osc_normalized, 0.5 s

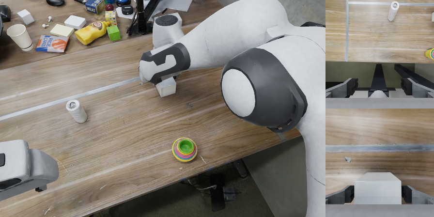R 678 -201 58, 1 0 -100, 1 -100 0, 78. L 325 251 299, -3 -1 -100, 1 -100 1, 78. Camera 152 7 752, 49 -18 -85, -35 -94 0

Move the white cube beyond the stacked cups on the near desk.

[0.000, -0.004, 0.352, 0.000, 0.000, 0.000, -1.00, 0.000, 0.000, 0.000, 0.000, 0.000, 0.000, -1.00]
